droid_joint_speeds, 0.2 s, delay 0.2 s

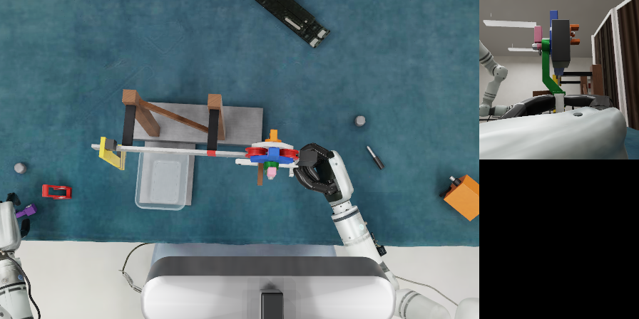R joints 16 -108 23 -70 -106 63 75, 384 -97 209, 6 86 50, 100 -7 -1, 9, tips 3 107 102, -9 117 134, -14 82 80, -29 82 69, -48 84 66. L joints -24 -93 32 -65 34 99 1, 302 509 51, 39 -14 -91, 89 33 32, 34, tips -4 95 114, 14 123 138, 14 82 75, 29 81 63, 47 85 58. Camera 218 13 1135, 19 0 -98, 0 -100 0

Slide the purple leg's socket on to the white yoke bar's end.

[0.00, 0.00, 0.00, 0.00, 0.00, 0.00, 0.00, 1.00, 0.000, 0.000, 0.000, 0.000, 0.000, 0.000, 0.000, 0.000, 0.000, 0.000, 0.000, 0.000, 0.000, 0.000, 0.000, 0.05, -0.21, -0.04, 0.36, -0.04, -0.17, -0.03, 0.57, 0.000, 0.000, 0.000, 0.000, 0.000, 0.000, 0.000, 0.000, 0.000, 0.000, 0.000, 0.000, 0.000, 0.000, 0.000]
